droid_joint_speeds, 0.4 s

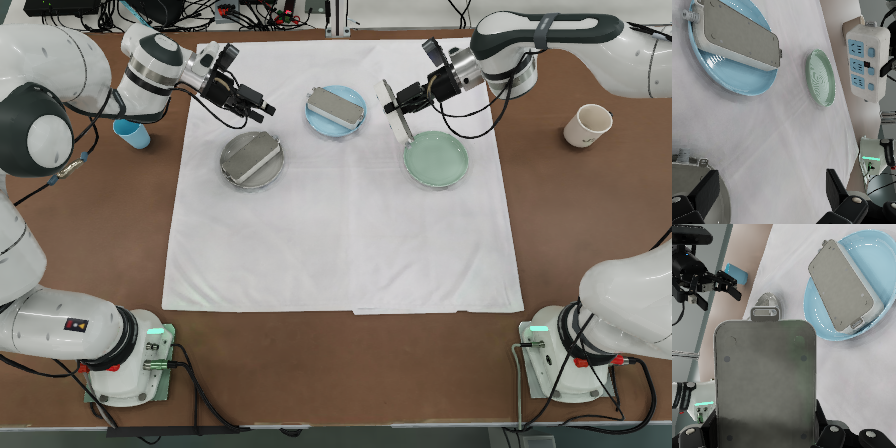R joints -29 43 57 -111 37 139 -38, 537 -121 178, -17 84 -52, 38 -43 -82, 71. L joints -9 28 -6 -109 -62 116 52, 544 196 157, -20 -80 -56, -34 -48 81, 89. Camera -95 18 1033, 36 1 -93, -1 -100 -1

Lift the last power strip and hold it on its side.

[0.03, -0.27, -0.14, -0.09, -0.34, -0.12, 0.01, 0.66, -0.17, -0.16, 0.07, -0.13, 0.43, 0.26, -0.13, 0.00]
